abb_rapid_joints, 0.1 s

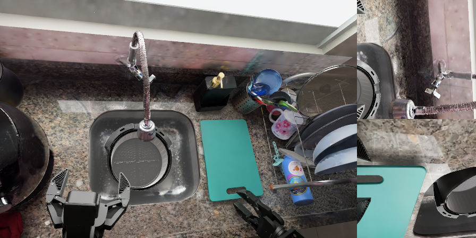R joints -63 -102 125 -151 15 32 -11, 280 -233 45, 68 34 -65, 69 1 72, 48. L joints 0 48 20 -152 130 63 82, 377 228 256, 80 -12 -58, -14 -99 0, 108. Camera 302 203 846, 30 -28 -91, -8 -96 26
T_ROB_R: MoveAbsJ [-63.1,-101.8,125.5,-151.4,15.4,31.6,-10.8], vmax, fine, tool0;
T_ROB_R: g_MoveTo 48.4;
T_ROB_L: MoveAbsJ [-0.3,47.7,20.0,-151.8,130.3,62.6,82.1], vmax, fine, tool0;
T_ROB_L: g_MoveTo 108.0;

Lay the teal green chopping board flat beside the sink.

T_ROB_R: MoveAbsJ [-61.2,-106.3,125.7,-153.9,17.7,30.1,-9.9], vmax, fine, tool0;
T_ROB_R: g_MoveTo 55.8;
